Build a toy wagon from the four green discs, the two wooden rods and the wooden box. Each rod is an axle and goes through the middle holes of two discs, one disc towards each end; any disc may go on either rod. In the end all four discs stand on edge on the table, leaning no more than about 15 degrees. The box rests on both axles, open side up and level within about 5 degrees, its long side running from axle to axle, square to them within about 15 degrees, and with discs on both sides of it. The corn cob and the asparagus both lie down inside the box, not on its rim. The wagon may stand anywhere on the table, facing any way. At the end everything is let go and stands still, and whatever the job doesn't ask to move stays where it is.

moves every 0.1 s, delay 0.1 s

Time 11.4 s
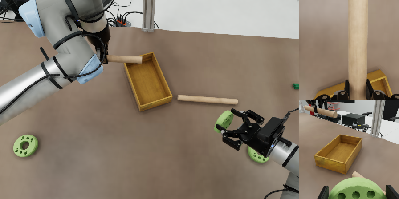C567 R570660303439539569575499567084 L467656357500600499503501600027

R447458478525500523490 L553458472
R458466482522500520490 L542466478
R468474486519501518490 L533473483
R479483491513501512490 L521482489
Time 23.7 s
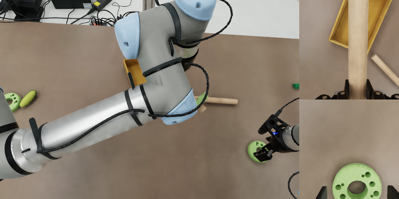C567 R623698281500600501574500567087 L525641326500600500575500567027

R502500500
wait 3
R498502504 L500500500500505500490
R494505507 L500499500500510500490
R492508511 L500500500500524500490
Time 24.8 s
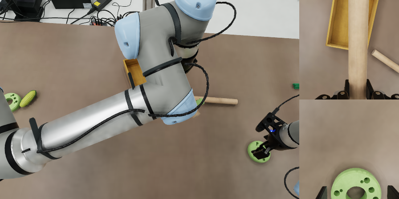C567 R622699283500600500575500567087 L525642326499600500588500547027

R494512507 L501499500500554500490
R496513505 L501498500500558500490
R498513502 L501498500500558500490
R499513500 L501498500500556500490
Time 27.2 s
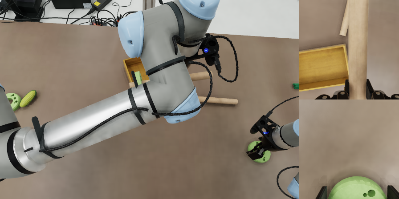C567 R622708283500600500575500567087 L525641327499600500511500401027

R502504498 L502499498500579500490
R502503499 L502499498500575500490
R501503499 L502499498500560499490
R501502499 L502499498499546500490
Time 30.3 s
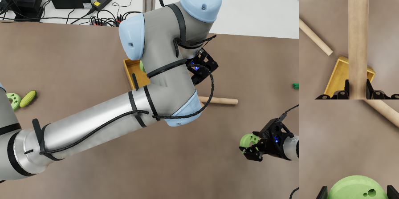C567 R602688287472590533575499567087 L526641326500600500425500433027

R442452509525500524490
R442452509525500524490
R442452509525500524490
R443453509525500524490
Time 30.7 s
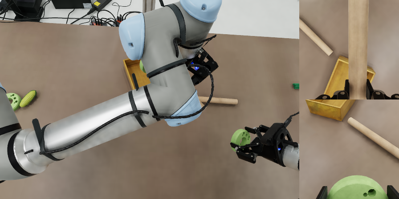C567 R588677290456574550574499567087 L526641326500600500425500433027

R443454509525501524490
R444454509525501524490
R444454509525501523490
R444454509525500523490
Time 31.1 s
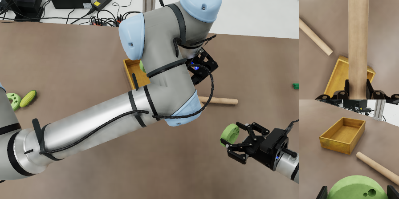C567 R575666292443552564575500567087 L525641326500600500425500433027

R445454509525500523490
R448457508525500523490
R452459508525500523490
R462468506522501521490
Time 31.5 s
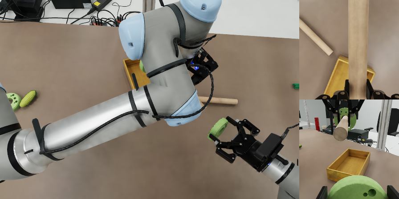C567 R561655295436526572574500567087 L525641326500600500425500433027

R470475504519501518490
R481484503513501513490
R489491501508500508490
R494495501504500504490
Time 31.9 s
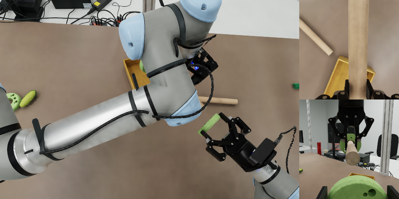C567 R554648296434504575575500566087 L525641326500600500425500433027

R497498500
R498500500
hold
hold
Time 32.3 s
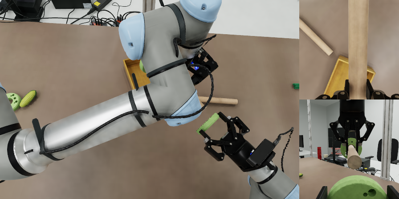C567 R553647296434501575575500566087 L525641326500600500425500433027

hold
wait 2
R497484503
R494469505
R489456510
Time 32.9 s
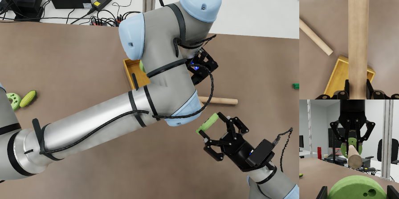C567 R552647296434501575575500566087 L525641326500600500425500433027

R486446515
R488457513
R492469510
R496481506
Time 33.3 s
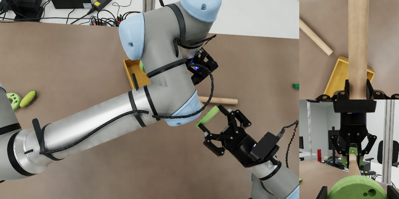C567 R549636299434501575575500566087 L525641326500600500425500433027

R498489503
R500494501
R500496500
hold
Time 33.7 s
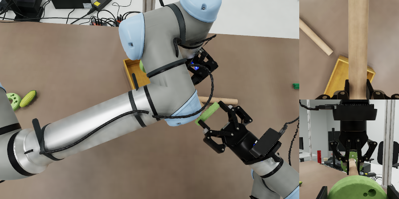C567 R548633300434501575575500566087 L525641326500600500425500433027

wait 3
R500502501
R499502501
R498502502
R498502503
R497502504
R497502504
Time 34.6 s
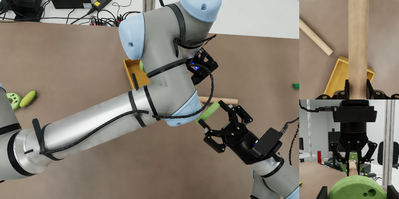C567 R548632300434500575575500566087 L525641326500600500425500433027

R497502504501500500490
R497502504
R497502504
R497502504
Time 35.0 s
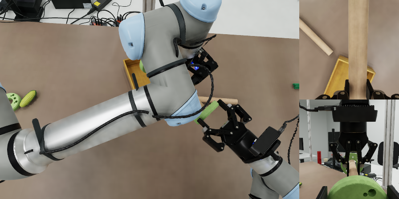C567 R548632301434500575575500566087 L525641326500600500425500433027

R497502504
R497502504
R498502503
R498502502
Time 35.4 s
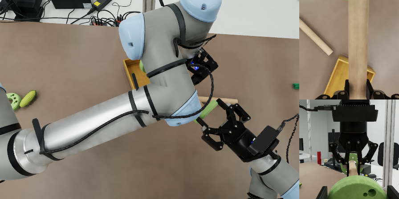C567 R547632302434499575575500566087 L525641326500600500425500433027

R499502502
R499502501
R500502501
hold
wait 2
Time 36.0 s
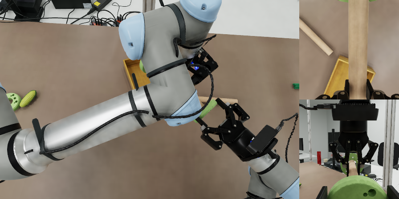C567 R547633302434500575575500566087 L525641326500600500425500433027

R496500504
R493500508
R489500511
R487500514
R487500514
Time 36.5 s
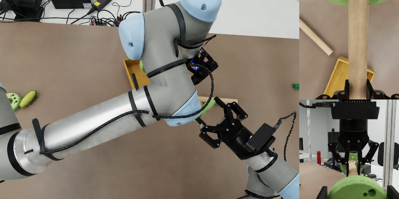C567 R545633304434500575575499566087 L525641326500600500425500433027

R488500513
R490499511
R492499508
R494499506
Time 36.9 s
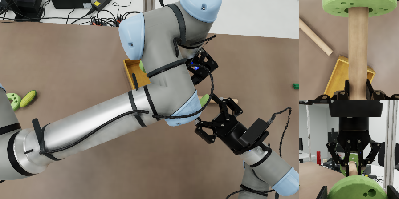C567 R542633307434500575575499566087 L525641326500600500425500433027

R496500504
R498500502499500500514
hold
hold
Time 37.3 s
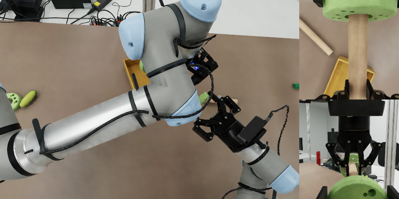C567 R541633308434500575575500566087 L525641326500600500425500433027

hold
hold
R500498500
R500495500
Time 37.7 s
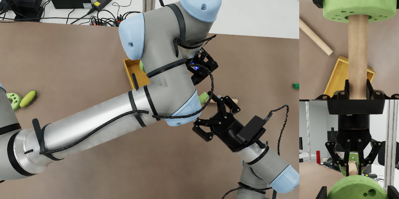C567 R541633309434501575575500566088 L525641326500600500425500433027

R500492500
R500489500
R500487500
R504492496
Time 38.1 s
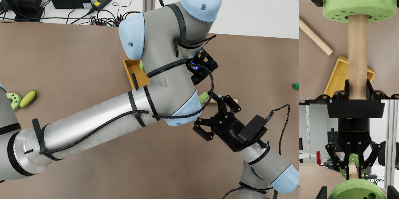C567 R541632309434500575575500566088 L525641326500600500425500433027

R507497492
R520486493501500500467
R531474494501500500467
R541461505501500500467
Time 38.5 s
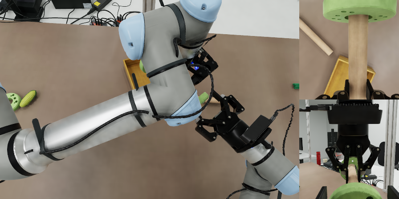C567 R543630307434500575575500566088 L525641326500600500425500433027

R548453517
R551450528500500500481
R553449535500500500495
R554449540
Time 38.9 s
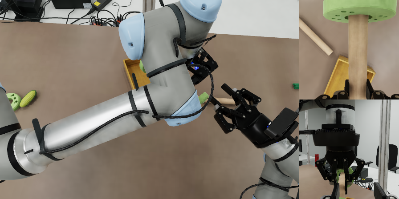C567 R554619310434500575575500566054 L525641326500600500425500433027

R554449543
R554449544
R553450545
R545458538
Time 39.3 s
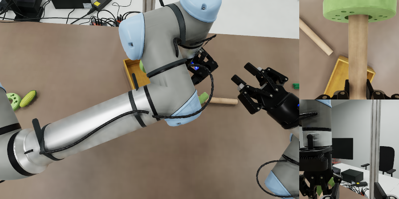C567 R567607320433500575575500567055 L525641326500600500425500433027

R537468532
R525480522
R515489514
R508495508
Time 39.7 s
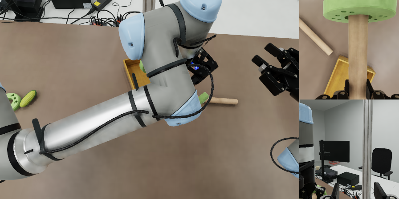C567 R576598328433500575575500567055 L525641326500600500425500433027

R504499505
R502501503
R500502501
R499502500
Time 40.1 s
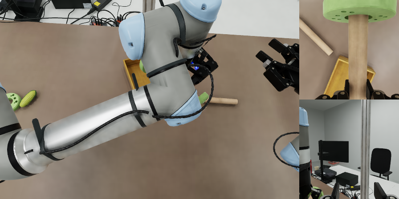C567 R578596330434500575575500566055 L525641326500600500425500433027

R499501499
R498501498
R498503500
R495510504499500496500
R492521511498501491500
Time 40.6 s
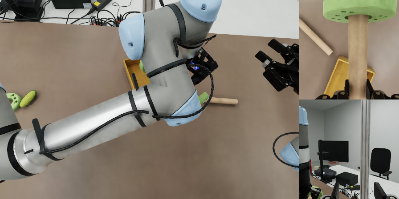C567 R578597330434500575575500566055 L525641326500600500425500433027

R488535520497501485500
R484551528496502478500
R482566535494502472500
R480580539492501466500
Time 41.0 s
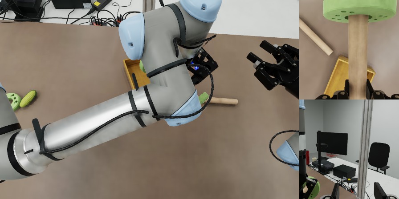C567 R575604334435509575575493566055 L525641326500600500425500433027

R481592541490500462500
R482601541488498458500
R485609538486496456500
R488613534484494454500
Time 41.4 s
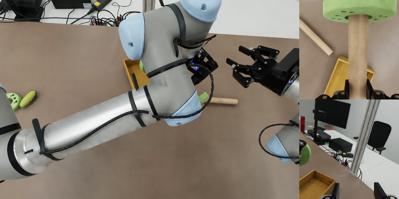C567 R570625344442533574571476566055 L525641326500600500425500433027

R492615527481491454500
R496614520478489454500
R499610511476487456500
R502603502474486458500
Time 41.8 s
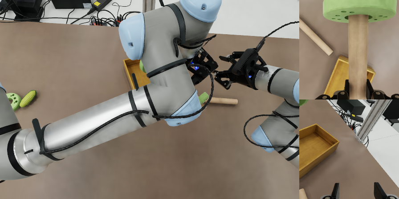C567 R568653351457564564554462575055 L525641326500600500425500433027

R504595494472485462500
R506585486471485465500
R507574480470485469500
R506563475471485473500
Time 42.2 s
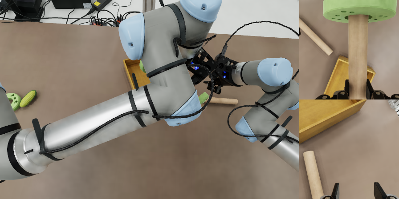C567 R569677351476587542532466588055 L525641326500600500425500433027

R505552473472486477500
R504542472473488481500
R503533472476490485500
R502524475479492488500
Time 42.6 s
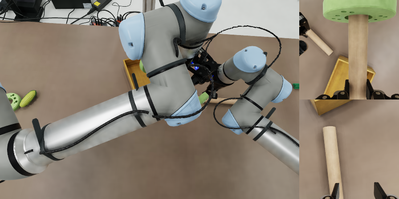C567 R570691345492598518515483597055 L525641326500600500425500433027

R501517479483494491500
R500511484487495494500
R500506490492497497500
R500503494495498498500
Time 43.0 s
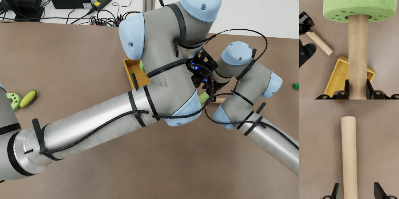C567 R571696340499600503509497600055 L525641326500600500425500433027

R500501497
R499501498
hold
hold
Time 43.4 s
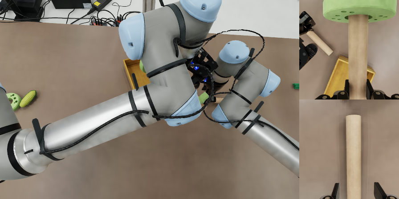C567 R571696339500600500507500600055 L525641326500600500425500433027

hold
L498502499
L495509496500497500490
L489519491500494500490
L482532485500489500490
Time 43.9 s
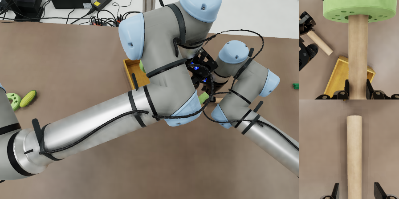C567 R570696339501600500507500600055 L525642326500600500426500433027

L475545477500484500490
L467556469500479500490
L459565462500475501490
L451571454500472501490
